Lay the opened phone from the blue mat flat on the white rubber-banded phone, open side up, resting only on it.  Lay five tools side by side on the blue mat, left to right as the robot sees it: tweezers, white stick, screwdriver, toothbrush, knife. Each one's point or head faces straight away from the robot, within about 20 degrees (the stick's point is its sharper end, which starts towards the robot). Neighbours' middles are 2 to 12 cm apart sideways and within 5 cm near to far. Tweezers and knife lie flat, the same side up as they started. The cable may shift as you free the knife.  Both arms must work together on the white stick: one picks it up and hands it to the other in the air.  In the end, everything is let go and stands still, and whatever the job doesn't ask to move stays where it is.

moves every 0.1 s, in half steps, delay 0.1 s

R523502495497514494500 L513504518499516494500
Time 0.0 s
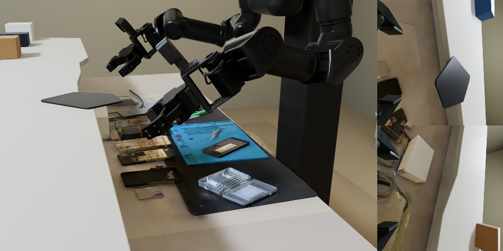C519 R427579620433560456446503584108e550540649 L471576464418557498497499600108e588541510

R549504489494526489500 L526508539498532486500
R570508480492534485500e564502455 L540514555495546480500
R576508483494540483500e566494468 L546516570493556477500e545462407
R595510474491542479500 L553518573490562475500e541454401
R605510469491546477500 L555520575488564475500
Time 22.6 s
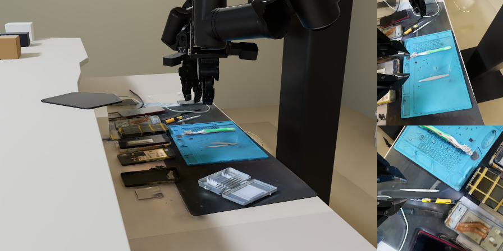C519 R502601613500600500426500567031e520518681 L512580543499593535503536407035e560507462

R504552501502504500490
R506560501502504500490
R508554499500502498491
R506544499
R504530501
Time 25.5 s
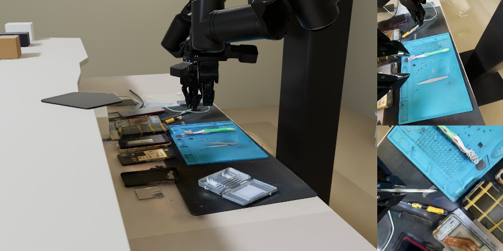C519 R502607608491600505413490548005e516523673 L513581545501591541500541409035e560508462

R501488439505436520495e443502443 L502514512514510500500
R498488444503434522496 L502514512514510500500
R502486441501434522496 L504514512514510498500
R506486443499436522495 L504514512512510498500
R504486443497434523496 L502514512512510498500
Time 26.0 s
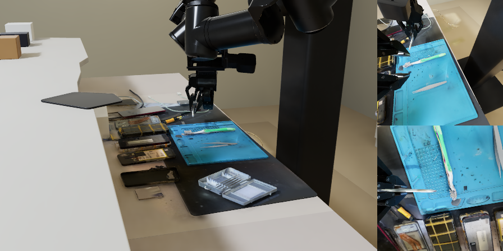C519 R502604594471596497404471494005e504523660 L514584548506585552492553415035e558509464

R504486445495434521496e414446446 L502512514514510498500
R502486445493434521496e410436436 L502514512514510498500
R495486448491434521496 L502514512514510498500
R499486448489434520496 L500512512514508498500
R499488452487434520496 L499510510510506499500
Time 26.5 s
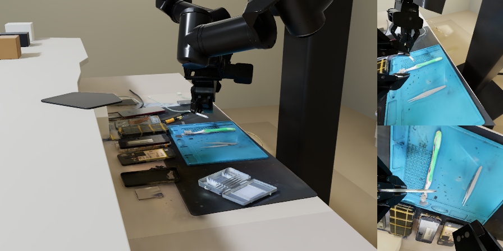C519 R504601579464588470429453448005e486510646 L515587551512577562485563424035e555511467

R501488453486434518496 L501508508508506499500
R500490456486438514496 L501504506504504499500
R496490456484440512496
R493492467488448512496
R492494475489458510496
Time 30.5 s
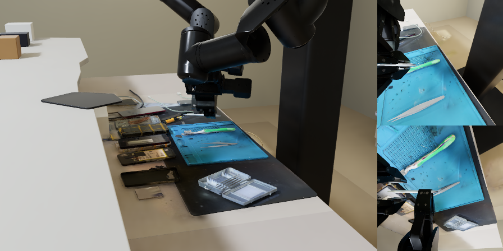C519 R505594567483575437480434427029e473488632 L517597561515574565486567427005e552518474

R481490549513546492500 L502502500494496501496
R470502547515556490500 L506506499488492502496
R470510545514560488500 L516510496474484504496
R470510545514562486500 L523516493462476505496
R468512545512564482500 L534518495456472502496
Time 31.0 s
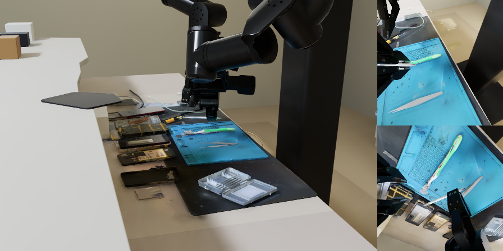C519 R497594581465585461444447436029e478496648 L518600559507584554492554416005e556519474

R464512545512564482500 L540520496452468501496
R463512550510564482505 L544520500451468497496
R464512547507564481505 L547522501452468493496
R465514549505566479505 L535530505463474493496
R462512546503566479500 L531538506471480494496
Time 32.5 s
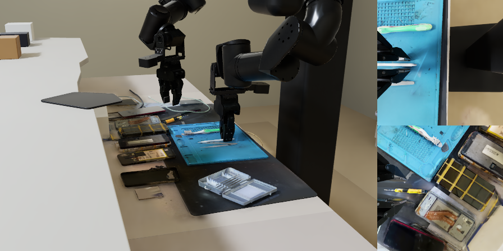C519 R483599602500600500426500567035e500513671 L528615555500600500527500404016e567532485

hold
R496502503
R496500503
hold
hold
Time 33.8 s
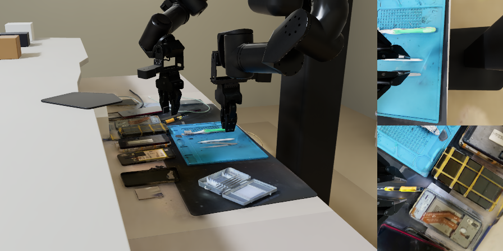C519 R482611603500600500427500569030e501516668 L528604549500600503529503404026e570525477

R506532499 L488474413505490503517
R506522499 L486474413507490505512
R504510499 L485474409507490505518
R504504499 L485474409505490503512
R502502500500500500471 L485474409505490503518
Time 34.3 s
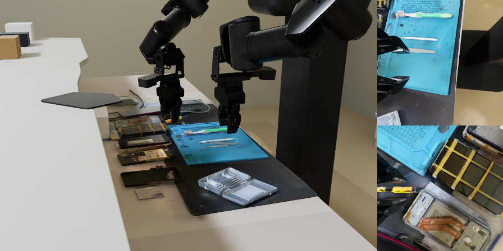C519 R483616603500600500427500569028e502518666 L527598530497600509536510407049e577512463

R502502500500500500471 L485474411505492505512
R504502499500500500483 L485474411505492505518
R504502499500500500488 L486476413505490503512
R504484499500500500488 L487480423503490504513
R502466502500500500488 L489484435501492504507
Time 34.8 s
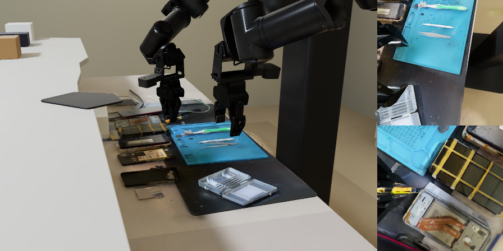C519 R484615603500600500428500569012e502518667 L524592508493599515544517412076e583497454

R496456501 L495490462
R492454501 L495496482
R492470499 L495498497
R490488499 L495498497
R494496501 L495498497
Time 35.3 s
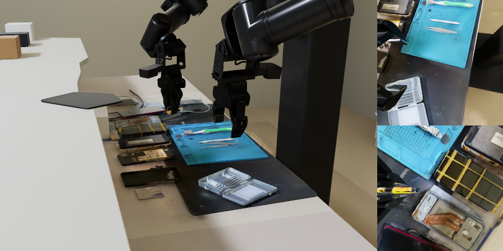C519 R484608603500600500427500569012e501516669 L524591504492599515545517412079e585492453

R494496499
R494496501
R494496501
R496498501
hold
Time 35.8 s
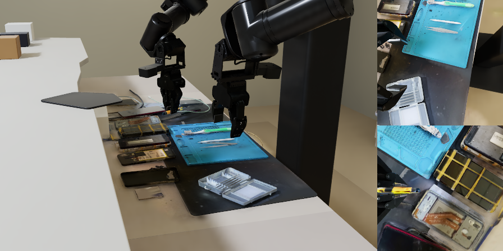C519 R483607603500600500428500569012e501516669 L523591504492599515545517412079e585492453

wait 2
R507500491500484500490
R516500484500468500490
R530498469500452498490
R535498465500442500490
R537498460498436500490
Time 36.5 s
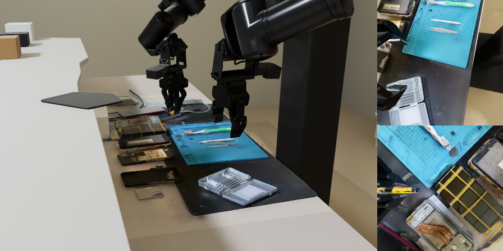C519 R487607600500600501412500548012e498516665 L523591504492599515545517412079e585492453

R539498460500434498490
R539498462500434500490e449470453
R539498462500434502490e444462449
R536498469500432502490
R537498464500432500490
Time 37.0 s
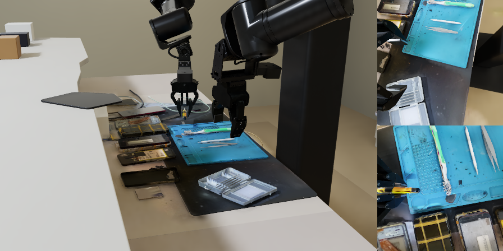C519 R496607591500600500400500492012e488511653 L523591504492599515545517412079e585492453

R536498467500434500490
R536498469500434502490
R536500471502434502490
R536500471502432500490
R534500471500432502490
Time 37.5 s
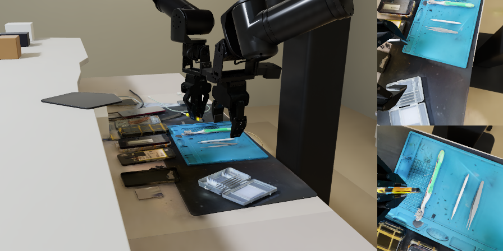C519 R506607581501600499422500437012e478501635 L523591504492599515545517412079e585492453

R533500473502434502490
R535500473502434502490
R530500471500434502490e504472429
R533502475502434502490e508480440
R539502474502434500490
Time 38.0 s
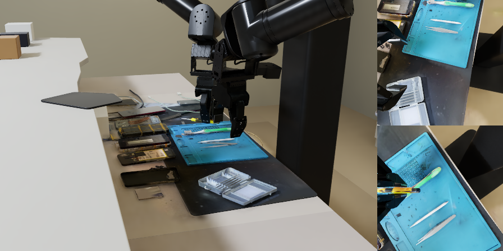C519 R515606572500600499471499404012e476491614 L523591504492599515545517412079e585492453

R534504471502436500490
R524506472502438502490e509520493
R526520482500454502490e510540511
R527530488500468500490
R518536495502480498490
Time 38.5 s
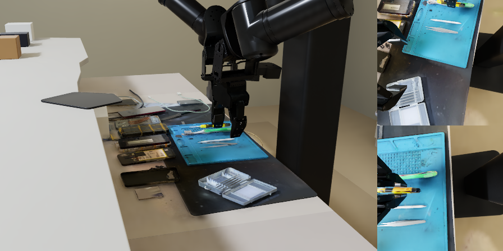C519 R522608565499600499521499402012e479493608 L523591504492599515545517412079e585492453

R508540501502492498490e512544516
R503532506e510544527
R507524507
R506510501
R504504501e503510508
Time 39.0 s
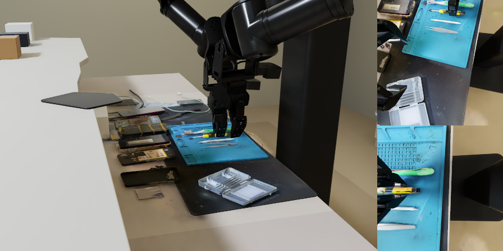C519 R523615564500600500527500404012e481500611 L523591504492599515545517412079e585492453

R504502501500498500514e502516516
R504502501502500500512
R504502501502500500510
Re501508510
Re502508512
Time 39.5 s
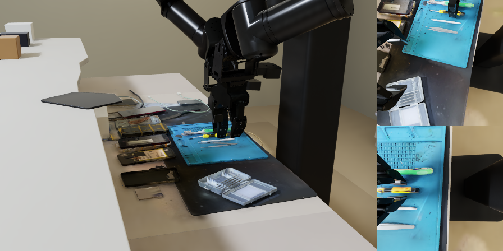C519 R524615564500600500528500404023e481502612 L523591504492599515545517412079e585492453

R503502504
hold
hold
hold
hold
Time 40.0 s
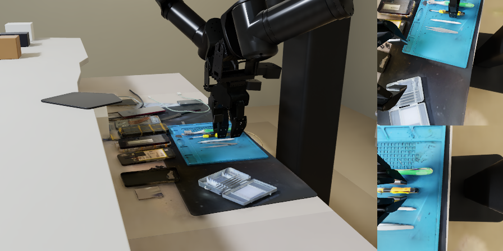C519 R524615565500600500528500404023e481503614 L523591504492599515545517412079e585492453

R497480505498502498500
R495462507498506498500
R479452525493520497500e481494581
R470454545487532496500e483496620
R456470577484550490500
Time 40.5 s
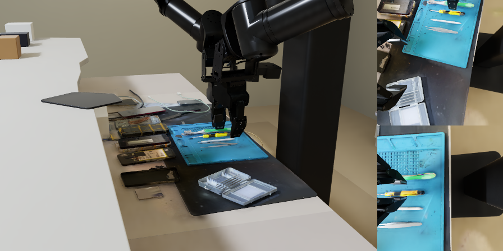C519 R521608568501600496519496402023e479501625 L523591504492599515545517412079e585492453

R452480590482558486500
R440486603484564484505
R442488603483566482505
R440488603487566482505
R440488603491564481500
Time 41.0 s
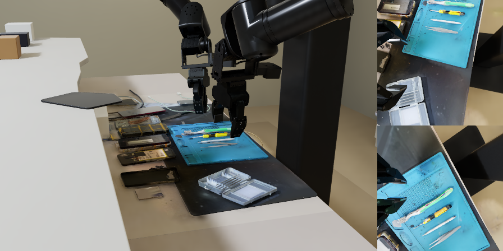C519 R508603591508597478465482408027e484495666 L523591504492599515545517412079e585492453

R437486600493564481500e581460618
R434488602495564480500e580462596
R440490593499564480500
R447490580503562481500
R463492552506562483505
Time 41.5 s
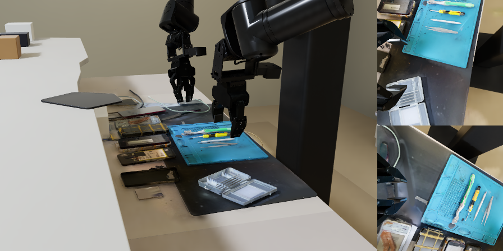C519 R494600616511594469417491444029e501485690 L523591504492599515545517412079e585492453

R476496534508562485505
R492498513512560484505
R496500503516560486500
R499498494516558488500
R501498494519558489500
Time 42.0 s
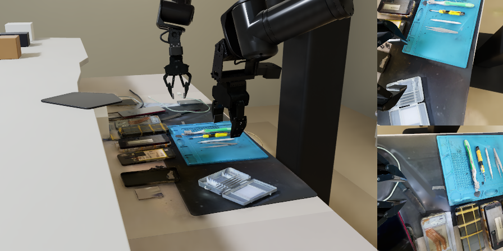C519 R489600622507596474400507499035e503484692 L523591504492599515545517412079e585492453

R499498496521560493500
R497498496522562495500e491534481
R500500498522560497506e498536484
R502502498522560499506
R504502499520550499505
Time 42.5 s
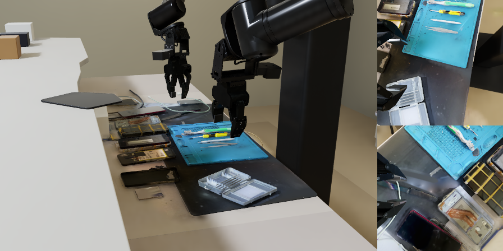C519 R489600622501600491417506555038e500490688 L523591504492599515545517412079e585492453

R502502498516540500500
R502502498508520501500
R502502498
hold
hold
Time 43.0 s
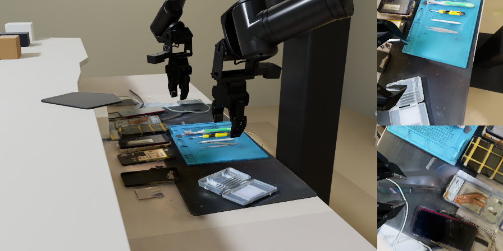C519 R489600622500600500432500573041e499494685 L523591504492599515545517412079e585492453

hold
R500518500
R500536500
R504552501500500498490
R506560501500498498490
R505556503502498498491
R507546503
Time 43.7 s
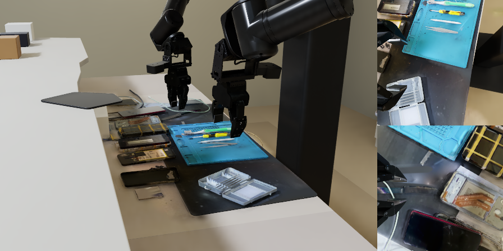C519 R488610622499600500431500572033e498498682 L523591504492599515545517412079e585492453

R505532503
R507522503
R504510501
R504504499
R502502500500500500470
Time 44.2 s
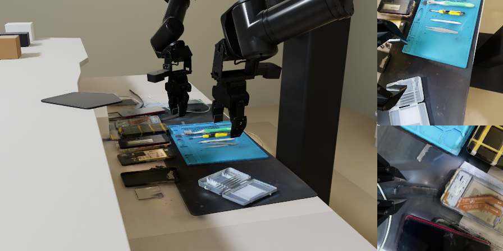C519 R489616622500600500431500572030e498502680 L523591504492599515545517412079e585492453

R502502502500500500470
R502502502500500500481
R502502502500500500482
R502498502496500503482
R502492502495500507490
R497484496491500509490
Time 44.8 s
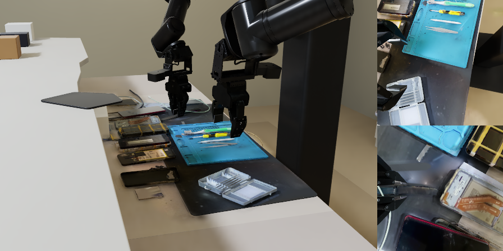C519 R489615622497600498431500572018e499501681 L523591504492599515545517412079e585492453

R492480489488500512490
R484476472486498514490
R478474457486496514490
R471472439487494510490
R471474435491494507490
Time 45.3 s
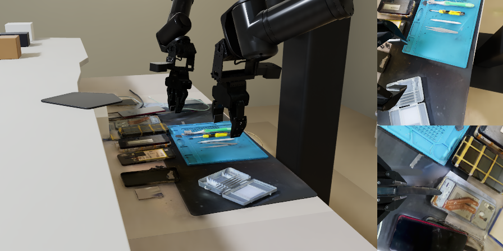C519 R485610615487598487429500571018e501499684 L523591504492599515545517412079e585492453

R471476437493496507490e491518479
R477482449495496507490e495518482
R488490471
R497496490
hold
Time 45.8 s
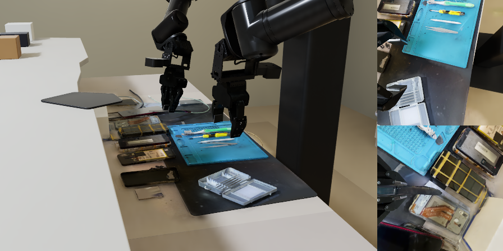C519 R481607604484597483427500569018e499502680 L523591504492599515545517412079e585492453

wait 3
R520498481503512495490
R543498464507524493490
R572500437506534487490
R589500429508542483490
R596502422507544481490
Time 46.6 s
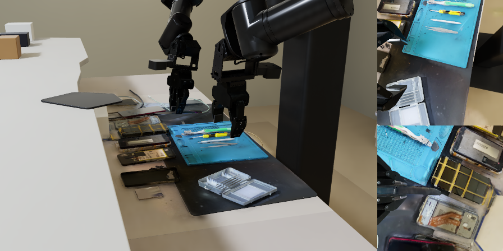C519 R490606597487599492443499582018e500509675 L523591504492599515545517412079e585492453

R596504422507544479490
R578516438506536483490
R560528453502528488490e537552458
R533536477503516492490e529534474
R516538488501506496490
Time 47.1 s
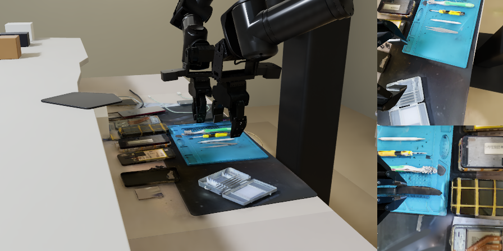C519 R509611582500600500472500596018e506524663 L523591504492599515545517412079e585492453

R501528496
R502520498
R502510500
R502504502
R502502502500500500514
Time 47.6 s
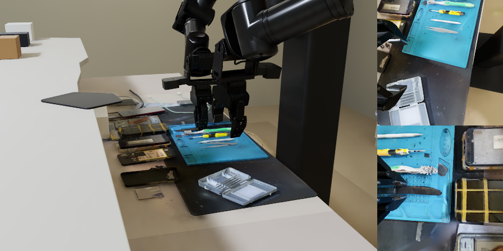C519 R509615581500600500473500596018e508526660 L523591504492599515545517412079e585492453

R502502502500500500511
R502502502500500500509
hold
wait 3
R500480500
R500460500
